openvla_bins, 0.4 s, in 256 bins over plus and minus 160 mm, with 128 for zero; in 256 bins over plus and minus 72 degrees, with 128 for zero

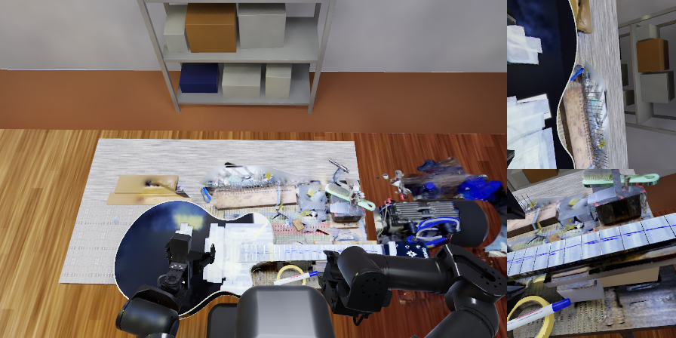R 212 281 1002, -8 -16 98, -21 97 14, 67. L -178 223 1046, 12 -43 89, 99 13 -7, 107. Camera 1198, -2 -47 -88

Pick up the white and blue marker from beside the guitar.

99 154 122 111 131 105 101 128 128 128 128 128 128 255
